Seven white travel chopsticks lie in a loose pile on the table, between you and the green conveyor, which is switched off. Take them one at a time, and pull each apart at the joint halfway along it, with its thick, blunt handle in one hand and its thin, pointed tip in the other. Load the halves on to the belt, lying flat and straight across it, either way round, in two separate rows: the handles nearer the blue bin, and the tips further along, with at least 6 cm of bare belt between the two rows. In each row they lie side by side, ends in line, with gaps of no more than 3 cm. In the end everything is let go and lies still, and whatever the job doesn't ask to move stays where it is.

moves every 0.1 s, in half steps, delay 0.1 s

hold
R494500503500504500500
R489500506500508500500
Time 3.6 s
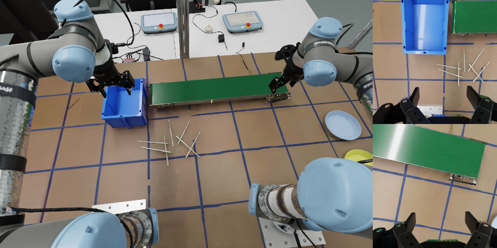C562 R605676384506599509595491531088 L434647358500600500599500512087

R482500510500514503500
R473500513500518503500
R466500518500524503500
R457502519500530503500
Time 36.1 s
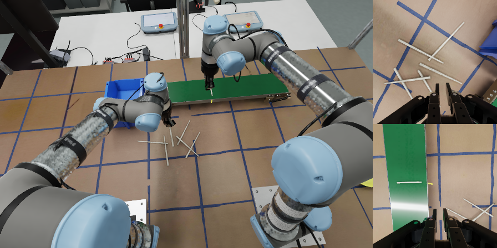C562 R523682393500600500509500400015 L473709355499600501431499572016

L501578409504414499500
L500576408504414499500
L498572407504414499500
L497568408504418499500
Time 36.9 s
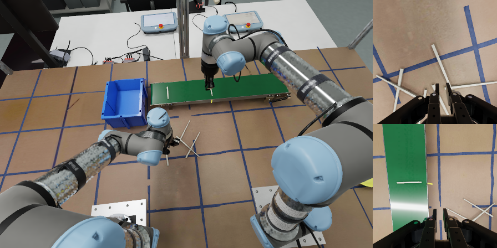C562 R523682393500600500509500400015 L473725335499600503401498516016

L493540432503446497500
L495534442503454497500
L495526453501462499500
L496518466501472499500
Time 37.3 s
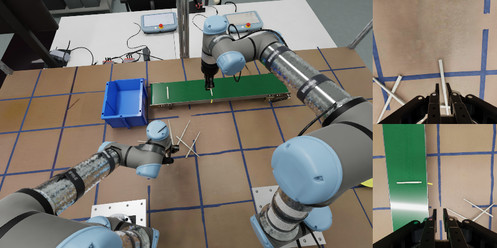C562 R523682393500600500509500400015 L472730326499600504400500491016

L498512479501482499500
L498506487500490500500
L500504494
hold
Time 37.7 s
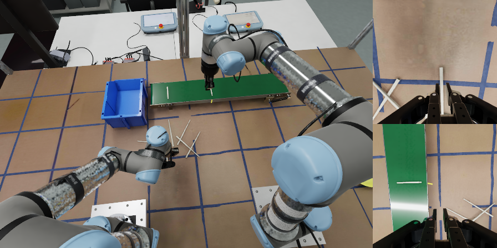C562 R523682393500600500509500400015 L472732323499600504401500484016

hold
hold
hold
R500500500500500500507 L500506500
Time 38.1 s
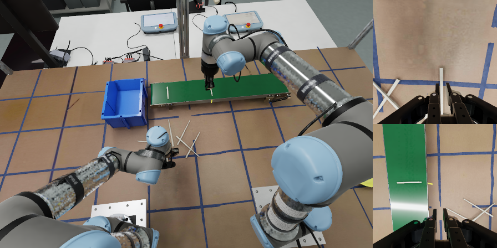C562 R523682393500600500509500400015 L472732323499600504401500483016

R500500500500500500507 L500508500
R500500500500500500507 L500512500
R500500500500500500507 L500514500
L500514500
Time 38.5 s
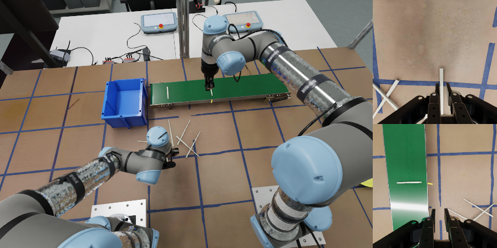C562 R523682393500600500509500400022 L472733323499600504401500483016

L500514500
L500512500
L500512500
L500510500
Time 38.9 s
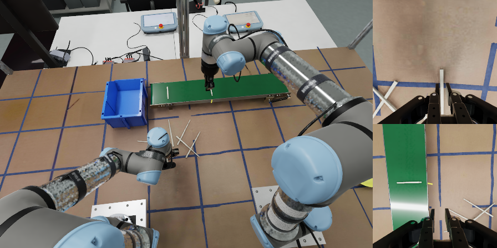C562 R523682393500600500509500400022 L472734323499600504401500483016

L500510500
L500508500
L500508500
L500508500
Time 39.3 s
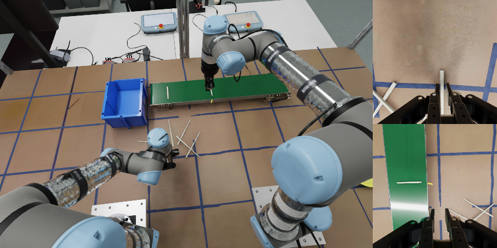C562 R523682393500600500509500400022 L472736323499600504401500483016

L500508500
L500508500
L500508500
L500508500
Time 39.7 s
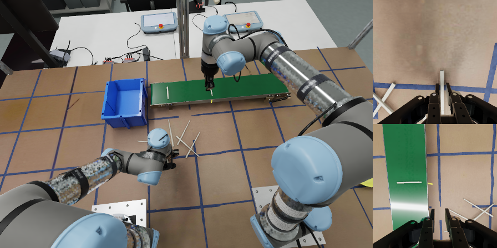C562 R523682393500600500509500400022 L472737323499600504401500483016

L500508500
L500508500
L500506500
hold
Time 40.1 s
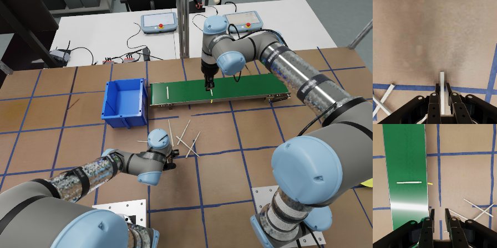C562 R523682393500600500509500400022 L472737323499600504401500483016

hold
hold
hold
hold
L500500500501500499484
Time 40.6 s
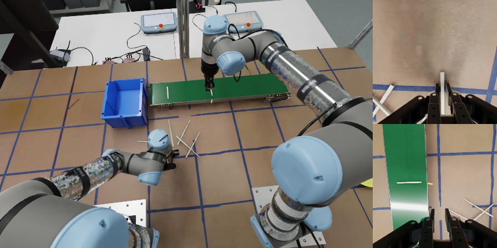C562 R523682393500600500509500400022 L472738323499600504401500483016

L500500500501500499484
L500498500501500499484
hold
L501498501500500500492
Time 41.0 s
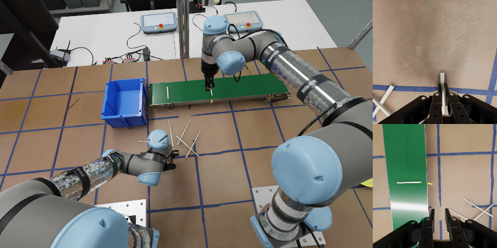C562 R523682393500600500509500400022 L472738323500600504401500483006

L501498501501500501494
L501478501500500500494
L501456504500502500494
L506446514499508501494
L509444522499516501494
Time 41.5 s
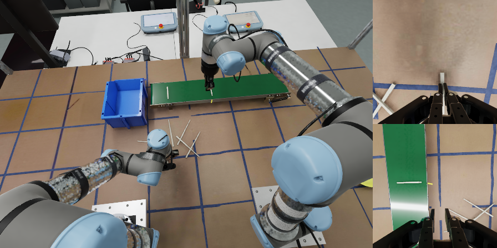C562 R523682393500600500509500400022 L472735323500600504401500484006

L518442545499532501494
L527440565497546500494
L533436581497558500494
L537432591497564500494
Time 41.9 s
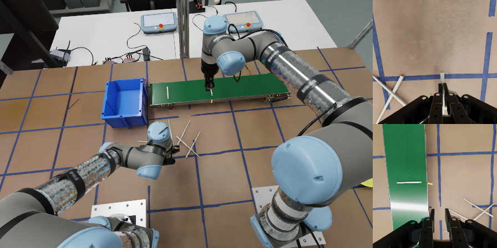C562 R523682393500600500509500400022 L474729328500600504400500494003

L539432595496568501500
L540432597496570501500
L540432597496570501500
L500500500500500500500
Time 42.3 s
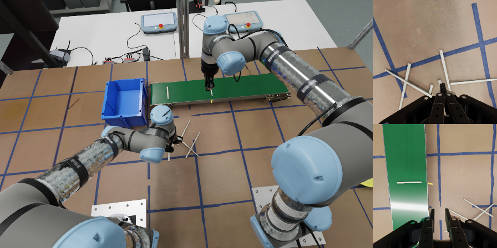C562 R523682393500600500509500400022 L478721339500600503402500522000

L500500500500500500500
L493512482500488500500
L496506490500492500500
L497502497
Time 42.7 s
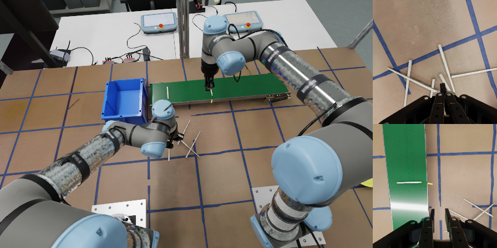C562 R523682393500600500509500400022 L479719341500600502403500526000

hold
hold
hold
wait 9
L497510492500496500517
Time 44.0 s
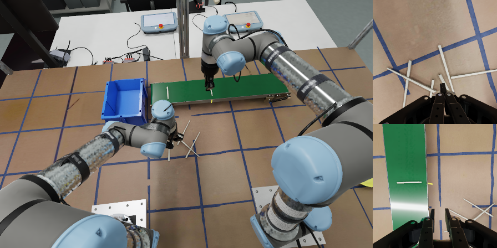C562 R523682393500600500509500400022 L479719341500600502403500525000

L494518483500490500517
L490526476500486500517
L488530472497482500517
L488530472497480500508
